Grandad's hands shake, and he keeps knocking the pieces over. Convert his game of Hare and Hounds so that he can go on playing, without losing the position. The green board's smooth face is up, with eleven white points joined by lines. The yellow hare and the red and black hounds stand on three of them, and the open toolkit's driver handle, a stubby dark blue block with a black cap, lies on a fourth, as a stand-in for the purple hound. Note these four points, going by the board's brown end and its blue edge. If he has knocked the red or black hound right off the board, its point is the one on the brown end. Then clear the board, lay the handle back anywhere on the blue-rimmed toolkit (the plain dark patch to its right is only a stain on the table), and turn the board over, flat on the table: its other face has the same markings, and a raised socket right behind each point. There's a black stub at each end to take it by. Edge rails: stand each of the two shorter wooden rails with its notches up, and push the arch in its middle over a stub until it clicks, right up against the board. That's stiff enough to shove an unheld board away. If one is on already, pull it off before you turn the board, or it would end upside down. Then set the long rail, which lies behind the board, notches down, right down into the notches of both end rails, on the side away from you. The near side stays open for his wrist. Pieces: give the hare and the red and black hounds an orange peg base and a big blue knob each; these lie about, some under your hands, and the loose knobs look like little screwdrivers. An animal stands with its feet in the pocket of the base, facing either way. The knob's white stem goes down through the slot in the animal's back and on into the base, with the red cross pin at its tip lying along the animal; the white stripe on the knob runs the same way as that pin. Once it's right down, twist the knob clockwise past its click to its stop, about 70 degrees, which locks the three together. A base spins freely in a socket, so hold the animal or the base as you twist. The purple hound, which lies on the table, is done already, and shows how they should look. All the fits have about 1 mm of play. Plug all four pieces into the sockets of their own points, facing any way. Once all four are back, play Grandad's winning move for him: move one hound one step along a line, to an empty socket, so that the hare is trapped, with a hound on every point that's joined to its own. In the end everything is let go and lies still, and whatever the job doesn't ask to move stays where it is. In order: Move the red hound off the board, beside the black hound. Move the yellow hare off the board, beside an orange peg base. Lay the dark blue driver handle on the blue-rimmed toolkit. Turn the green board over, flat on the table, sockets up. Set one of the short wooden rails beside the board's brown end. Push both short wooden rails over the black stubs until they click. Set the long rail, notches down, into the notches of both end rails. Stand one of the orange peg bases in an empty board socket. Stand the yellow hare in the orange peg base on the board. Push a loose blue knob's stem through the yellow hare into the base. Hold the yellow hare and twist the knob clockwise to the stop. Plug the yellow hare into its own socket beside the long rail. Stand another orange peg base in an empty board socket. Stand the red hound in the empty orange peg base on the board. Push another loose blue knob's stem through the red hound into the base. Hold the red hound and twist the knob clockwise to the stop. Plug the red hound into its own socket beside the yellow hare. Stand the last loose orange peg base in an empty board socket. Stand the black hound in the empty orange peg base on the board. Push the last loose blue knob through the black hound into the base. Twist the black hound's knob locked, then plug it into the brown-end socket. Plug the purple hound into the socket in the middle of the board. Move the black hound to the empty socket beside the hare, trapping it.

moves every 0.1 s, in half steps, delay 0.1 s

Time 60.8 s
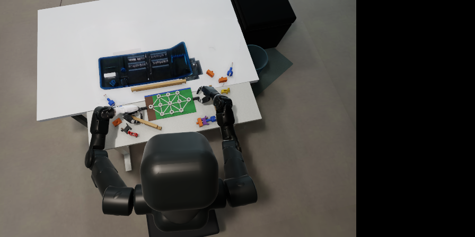C571 R530781381432573494489498599035e566759301 L448782346560563451552516584015e406750287

L502500500500502500530e490490503
L498502498500502502530
L498500500500502500519
L498502498500500500506
hold
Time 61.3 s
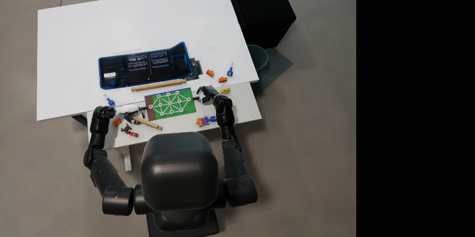C571 R530781381432573494489498599035e566759301 L449782346560563451553515584034e405749288

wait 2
L494492498
L488482497
L484468501
L479458507e461456507
L485470507e467462508
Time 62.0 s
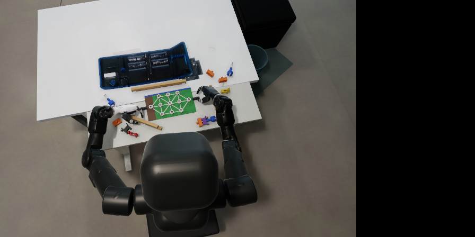C571 R530781381432573494489498599035e566759301 L447779346561561450553515584035e403748287

L484490505
L496498502
hold
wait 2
R508484501502498498500 L496486504504500502500
R516468501506496496500 L489470507510500507500
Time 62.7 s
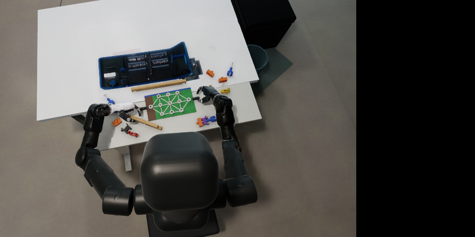C571 R529781381432573493489498599036e567758301 L445775347560563451553515584035e398742287

R526460502521484487500 L494478504527500516500
R536464501534474478500 L498492502540498527500e457482461
R540476497538472475500 L507506488542498529500e461490451
R541490493536472472500 L504520478538500533500
R537498491536470472500 L512520479538498531500
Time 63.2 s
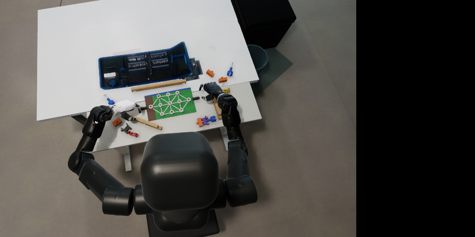C571 R535771381446584502466475591036e575757300 L445772349544587477549498587035e393741281

R537500491536470474500 L517518479536494531500
R539502491536472474500 L521516479534494530500
R539504491536472472500e582474480 L523516482534492532500
R537506491534470472500e585464482 L525516482532492532500
R543510491534470468500 L530518478530492532500
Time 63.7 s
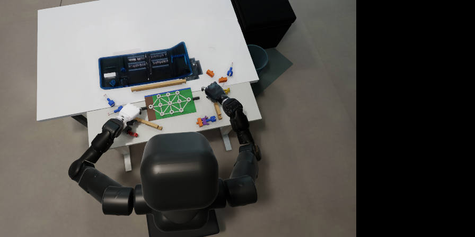C571 R539769380461590520436458564036e590754295 L447775348514598513544482588035e395748273

R543508493536472470505 L529516480526490534505e564570476
R537510491534472474505e567458489 L533516480524488534505e580580475
R533512490532470474500e567450493 L537514483522486532500
R542510495536472470500 L535516480518486535500
R540504501538472473500 L531512486513488539500e593558486
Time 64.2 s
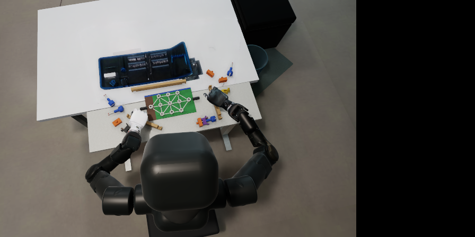C571 R545771378473588539415459533037e603746293 L449777346478591535540476588036e408761269

R532504498536472474500e542452505 L531508490511488543500e601558483
R530510496534472474500e539448511 L527508490507486543500
R536502503538470471500 L525508490503488542500
R535504508538472473500 L518500495501490546500e576524497
R530508508538472475500 L514496499499492548500e577522495
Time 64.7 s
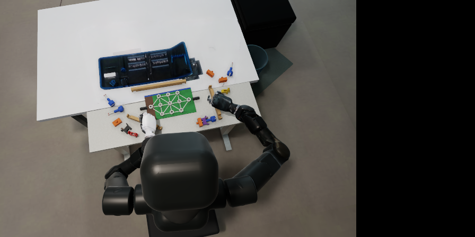C571 R551771377478575562403476495037e610738294 L452776344439569539538483591036e426770269

R519528511529476480500e494486522 L506508500493494540500
R513542519521482485500e480498529 L494516502492496535500
R507526517513492491500 L490508503494496524500e516504495
R495506508 L496502502497498508500e517506491
R494498502
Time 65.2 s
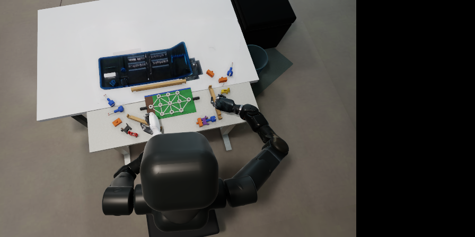C571 R555777380477565572403492477037e609736297 L452777345420549534538497593036e435773269

hold
hold
hold
hold
hold
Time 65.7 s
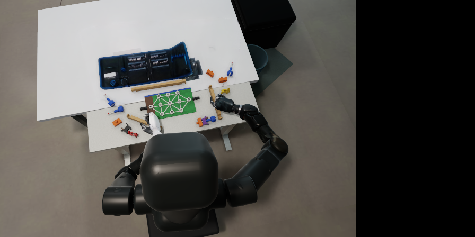C571 R554777380477565572403492476037e608736298 L452777345420550533537498593036e436773268

R497518508 L490516505
R497534514 L479532509
R493532514 L477532506
R491522509 L478524502e501506480
R494510504500500500486 L490510503500498500486e509506485
R494506500498500500486 L496510498498496498486
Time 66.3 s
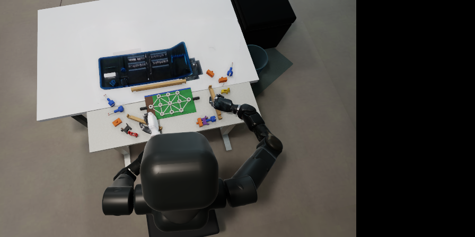C571 R553783382477565573403492476036e604739300 L449782347420549534538497593036e435773266

R496502498498500500468 L506504500500500498469
R496502498500500500474 L502500504500500500474
R498502498500500500490 L500500502500500500490
R500502498498500500490 L500500502500500500490
R500502500498500500490 L500502502500500500490
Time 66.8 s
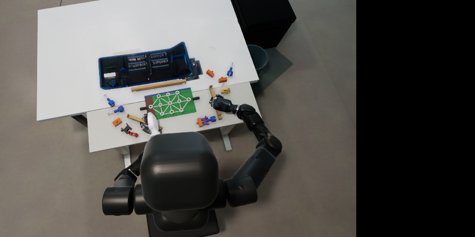C571 R553783382477565572403492476014e604739300 L449783346420550533537497593014e435774265

hold
R504486502502500500490 L498484502
R508470507504502500490 L498468502
R504468522514502497490 L493452516502520500490
R503470538522504496490 L490446531504538498490
R473484540514504499490 L473456538506546502490
R441498534502504502490 L467468542506550502490
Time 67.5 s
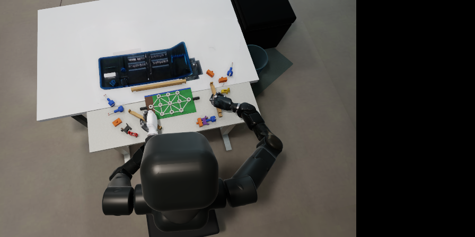C571 R553779386479559578403497476014e603738301 L451776350429552547554497584014e427770267

R418506524492502503490 L463482542504550504490e360422520
R409508518486502505490 L457488541504548506490e366410523
R427516511488500503490 L459494545505550508490
R445520506492498503490 L461502543503550508490
R476516504 L461514541502548506490
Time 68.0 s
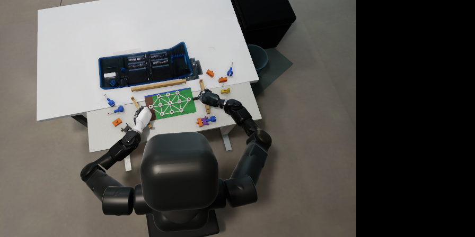C571 R537782391480564574402494479014e594741307 L447774360460551576587495549014e401755271

R492506501 L461518543502548504490
L467534536502534504490
L474546528502520506490
L489532513502510504490
L502510504
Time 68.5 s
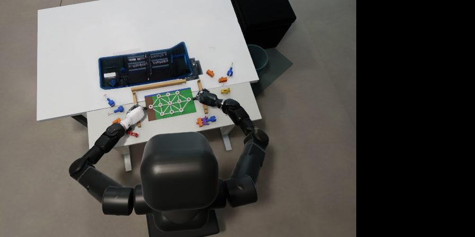C571 R535783391480565574402493479014e591742308 L440782368485549586598498518014e393746274

L504504500
L502502498
L502504498
L502504498
hold
hold
